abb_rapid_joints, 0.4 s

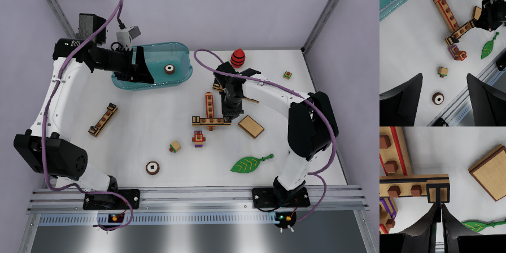R joints 30 102 76 -52 7 30, 296 -135 84, 23 1 -97, 0 -100 -1, 6. L joints -8 88 98 -64 37 4, 324 162 297, 38 -66 -65, -51 -73 45, 63. Camera -165 17 872, 48 0 -88, -1 -100 -1
T_ROB_R: MoveAbsJ [30.0,102.3,75.9,-51.9,6.9,30.1], vmax, fine, tool0;
T_ROB_R: g_MoveTo 5.6;
T_ROB_L: MoveAbsJ [-7.8,88.3,97.8,-63.7,36.9,4.3], vmax, fine, tool0;
T_ROB_L: g_MoveTo 62.9;

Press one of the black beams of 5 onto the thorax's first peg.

T_ROB_R: MoveAbsJ [30.0,102.5,75.7,-52.0,7.3,29.7], vmax, fine, tool0;
T_ROB_R: g_MoveTo 26.2;
